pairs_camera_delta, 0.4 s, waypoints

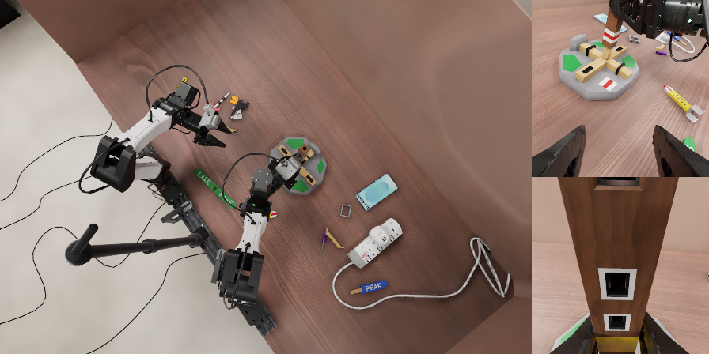R 108 -59 1264, 71 -60 36, 67 74 -10, 24. L -132 -126 1284, 85 42 31, -29 87 -39, 49. Camera 1406, 0 -15 -99

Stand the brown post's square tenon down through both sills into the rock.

R: position x=+0 y=+0 z=+3 rotation rx=-0.3 ry=-0.6 rz=+0.4 grip=-11 | L: position x=+0 y=+0 z=+0 rotation rx=+0.1 ry=+0.0 rz=+0.1 grip=+1
